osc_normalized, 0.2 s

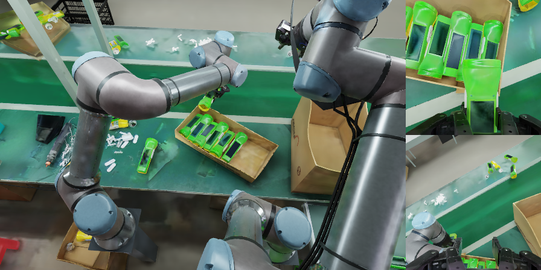R 397 -249 553, 65 1 -76, -38 -87 -33, 49. L 601 -26 135, -8 15 -99, 35 93 11, 40. Camera -176 -35 936, 57 3 -82, 7 -100 1

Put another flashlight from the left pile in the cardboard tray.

[0.000, 0.000, 0.000, 0.000, 0.000, 0.000, -0.12, -0.264, -0.234, 0.004, 0.028, -0.012, -0.042, 1.00]
